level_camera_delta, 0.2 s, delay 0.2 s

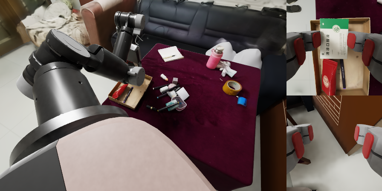R 677 735 -145, 64 66 39, 52 -1 -85, 106. L -69 668 739, 9 96 25, 86 5 -51, 57. Base. Head 58 52. Camera 776, 0 79 61, 100 0 0

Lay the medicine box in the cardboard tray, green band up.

R500500500500500500500 L498550505501494499499 B500500500 E500500
